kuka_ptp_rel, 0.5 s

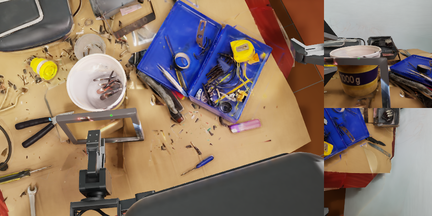R joints 23 -9 -26 -150 12 71 50, 359 -342 249, 78 19 -60, 24 -97 0, 107. L joints 30 51 -55 -133 -71 56 10, 263 162 155, 94 -18 -28, -27 6 -96, 42. Camera 170 34 881, 17 -5 -98, -27 -96 0

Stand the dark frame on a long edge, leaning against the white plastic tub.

L: PTP_REL {A1 3.73, A2 2.21, A3 -0.86, A4 -3.48, A5 -2.40, A6 2.44, A7 0.74}
L: GRIP(50.3)
